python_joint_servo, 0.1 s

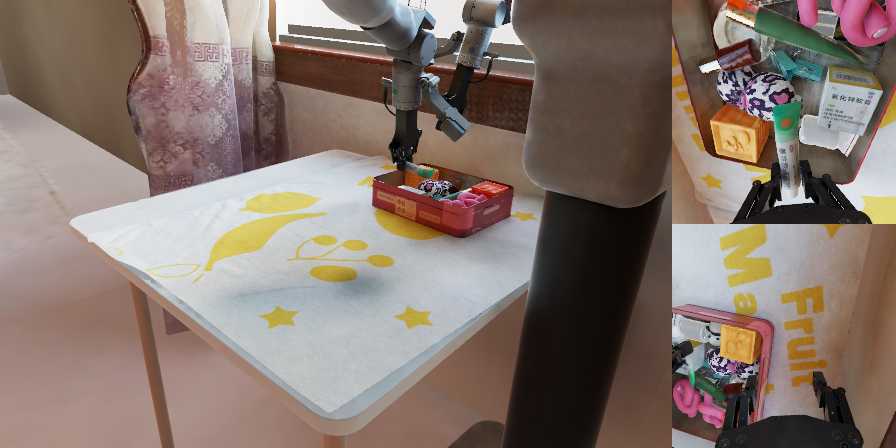R joints 73 60 -86 -78 107 68 -9, 468 -310 142, 10 26 -96, 20 -95 -23, 56. L joints -82 -6 111 -64 10 -5 -52, 446 -147 88, 19 -23 -96, -13 96 -26, 19. Camera -225 623 384, 70 -60 -40, -65 -76 0
right.servo_j([1.267, 1.055, -1.503, -1.355, 1.872, 1.188, -0.153])
right.gripper.move(0.056)
left.servo_j([-1.424, -0.098, 1.939, -1.118, 0.182, -0.092, -0.914])
left.gripper.move(0.019)

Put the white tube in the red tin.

left.servo_j([-1.425, -0.086, 1.940, -1.124, 0.194, -0.155, -0.893])
left.gripper.move(0.007)
